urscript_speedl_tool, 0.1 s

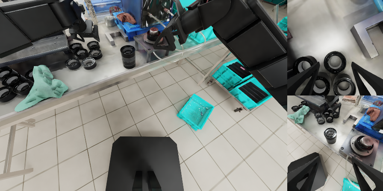R 66 191 348, -67 67 32, 43 0 90, 85. L -291 294 523, -3 90 43, 100 0 5, 82. Base. Camera 343, 1 87 49, 100 -2 0

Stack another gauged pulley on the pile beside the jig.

speedl(in_tool([0.000, 0.000, 0.000, 0.00, 0.00, 0.00]), a=5) # right
rq_move(37) # right
speedl(in_tool([0.004, -0.002, 0.005, 0.00, 0.03, 0.00]), a=5) # left
rq_move(44) # left
set_base([0.000, 0.000, 0.00])
